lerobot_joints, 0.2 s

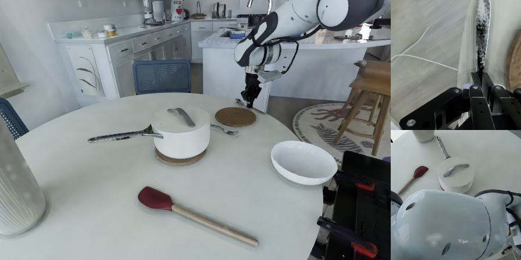R joints -24 59 -17 -72 19 128 -29, 604 -438 17, -1 1 -100, 28 96 0, 8. Camera 281 493 445, 50 -70 -51, -82 -57 -2
{"j1.pos": -23.9, "j2.pos": 59.0, "j3.pos": -17.3, "j4.pos": -71.7, "j5.pos": 19.2, "j6.pos": 128.1, "j7.pos": -29.1, "grip.pos": 9}

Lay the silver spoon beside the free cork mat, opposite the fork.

{"j1.pos": -23.8, "j2.pos": 58.8, "j3.pos": -17.5, "j4.pos": -71.9, "j5.pos": 18.8, "j6.pos": 128.0, "j7.pos": -29.2, "grip.pos": 0}
